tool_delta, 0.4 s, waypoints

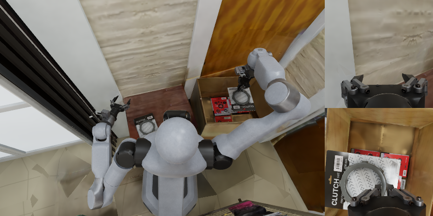R 481 959 614, 4 100 2, -18 -1 98, 12. L -278 1010 597, 29 29 91, 96 -3 -29, 90. Camera 1165, -2 89 45, 100 2 0

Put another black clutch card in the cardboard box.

R394489518499500499488
